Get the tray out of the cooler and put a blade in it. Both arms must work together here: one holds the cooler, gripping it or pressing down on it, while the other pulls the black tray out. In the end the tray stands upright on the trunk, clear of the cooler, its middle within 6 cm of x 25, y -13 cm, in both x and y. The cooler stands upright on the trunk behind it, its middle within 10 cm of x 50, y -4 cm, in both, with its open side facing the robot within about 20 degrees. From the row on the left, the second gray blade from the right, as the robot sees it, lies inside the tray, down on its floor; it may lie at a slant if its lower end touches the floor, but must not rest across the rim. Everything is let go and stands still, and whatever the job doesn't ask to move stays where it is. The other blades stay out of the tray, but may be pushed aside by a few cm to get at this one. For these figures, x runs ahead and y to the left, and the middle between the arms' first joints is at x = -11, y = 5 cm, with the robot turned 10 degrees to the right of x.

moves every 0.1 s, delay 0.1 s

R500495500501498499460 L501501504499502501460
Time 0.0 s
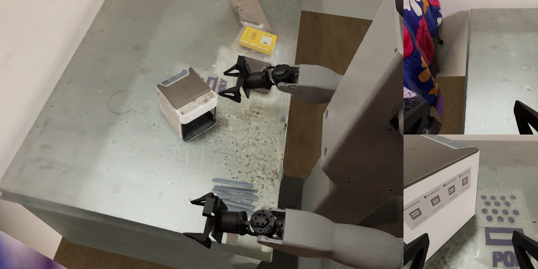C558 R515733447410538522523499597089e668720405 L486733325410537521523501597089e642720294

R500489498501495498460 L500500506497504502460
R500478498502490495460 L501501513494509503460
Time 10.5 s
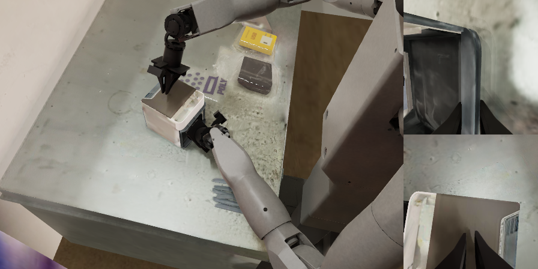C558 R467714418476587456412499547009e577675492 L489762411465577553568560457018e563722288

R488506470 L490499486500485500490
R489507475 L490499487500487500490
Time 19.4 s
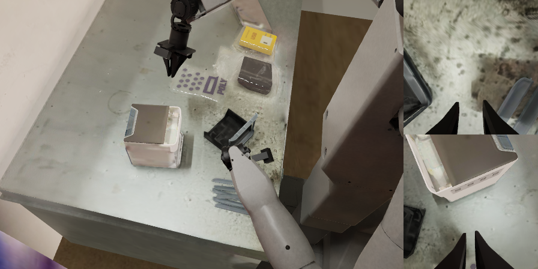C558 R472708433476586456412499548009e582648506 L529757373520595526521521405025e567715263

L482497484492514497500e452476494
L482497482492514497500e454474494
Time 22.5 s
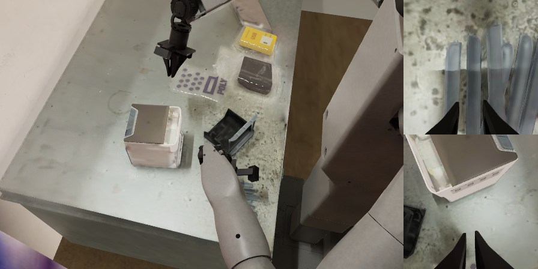C558 R472708433476586456412499548009e582648506 L523762359534594496488501401025e533691258

L500502496
L496498499
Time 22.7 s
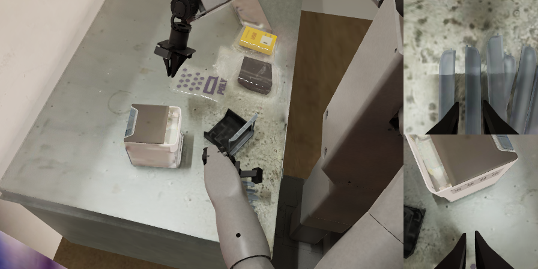C558 R472708433476586456412499548009e582648506 L525763358534594496487500401025e531689258

hold
hold
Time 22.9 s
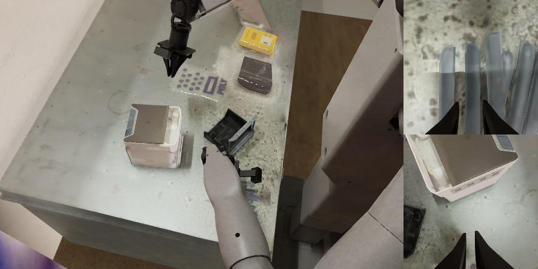C558 R472708433476586456412499548009e582648506 L525763358534594496487500401025e531689257

hold
L500504499
L499507499499499500500
L499506500
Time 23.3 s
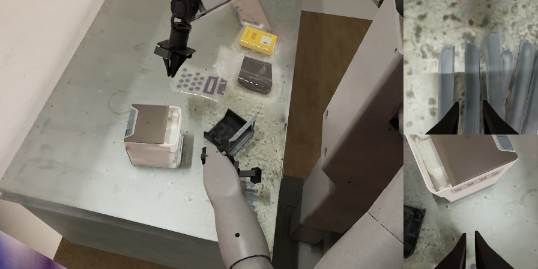C558 R472708433476586456412499548009e582648506 L524763358534594496488500401025e531689257

L500505501
L500506501e494495501
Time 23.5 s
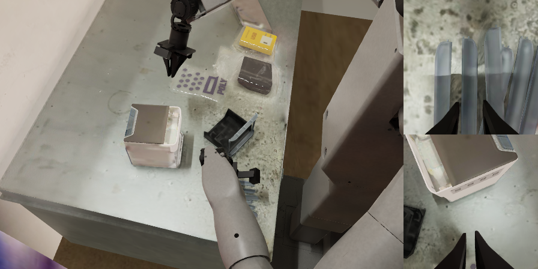C558 R472708433476586456412499548009e582648506 L524764358534594496489499401025e531689257

L499506501e493493501
L500506501
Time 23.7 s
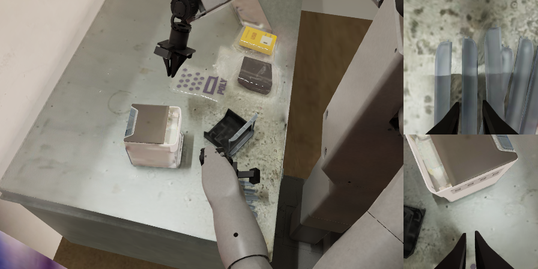C558 R472708433476586456412499548009e582648506 L524764358534594495488499401024e530688258

L499505501
L499505501
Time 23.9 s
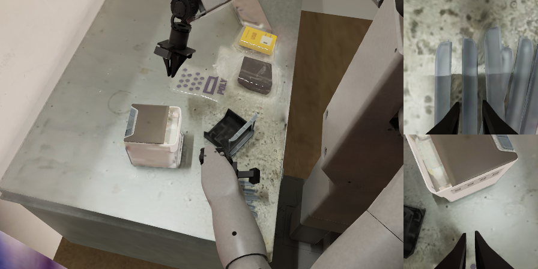C558 R472708433476586456412499548009e582648506 L524764358534594495488499401024e529687258

L499505501
L499505501
L499505501
L499505501
L499505501
L499505501501499501477
L499505501501499501477
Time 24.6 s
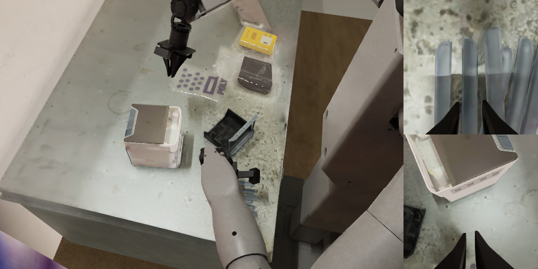C558 R472708433476586456412499548009e582648506 L524764358534594496488500401019e529687258

L499505497499500501487
L499505497499500501487
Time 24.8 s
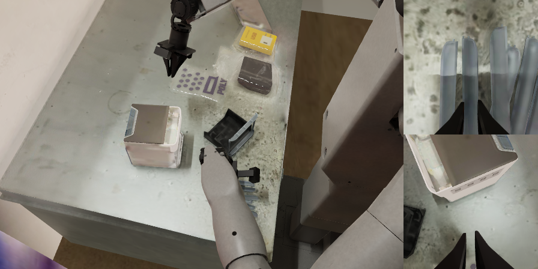C558 R472708433476586456412499548009e582648506 L524764359534594497489501401014e529687258

L499505497499500501487
L499505497
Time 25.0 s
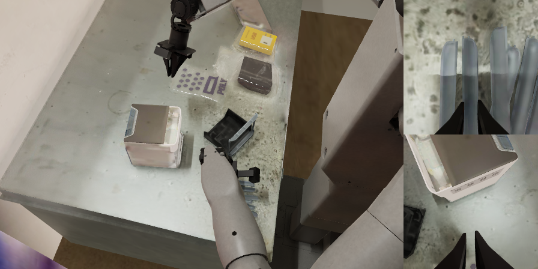C558 R472708433476586456412499548009e582648506 L524764359534594497489501401014e529687258

L499505497
L499505497
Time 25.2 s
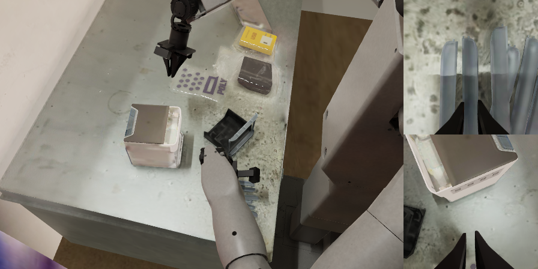C558 R472708433476586456412499548009e582648506 L524764359534594497489501401014e529687258

L499505496
L499505496
